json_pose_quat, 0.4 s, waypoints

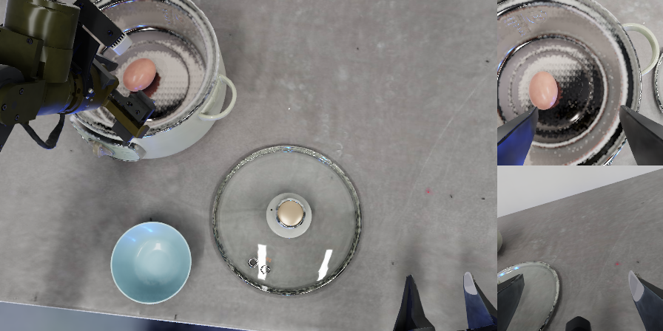R 236 -259 120, 95 20 -24, 11 -93 -34, 88. L 438 175 185, 40 -28 -88, -61 -79 -3, 68. Camera 217 -10 782, 22 3 -98, 12 -99 0
{"right": {"position": [0.236, -0.259, 0.120], "rotation": [0.173, -0.786, 0.060, -0.590], "gripper": 0.088}, "left": {"position": [0.438, 0.175, 0.185], "rotation": [0.068, 0.916, -0.316, 0.239], "gripper": 0.068}}

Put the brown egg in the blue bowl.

{"left": {"position": [0.455, 0.217, 0.181], "rotation": [0.047, 0.930, -0.308, 0.195], "gripper": 0.065}}
